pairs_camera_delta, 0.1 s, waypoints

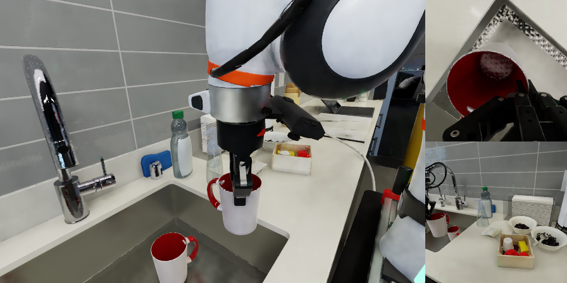R 51 106 387, 5 90 43, -3 43 -90, 7. Camera 519, -4 -94 -33

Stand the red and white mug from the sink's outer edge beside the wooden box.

position x=-1 y=-7 z=+14 rotation rx=+0.6 ry=+13.4 rz=+4.9 grip=-7
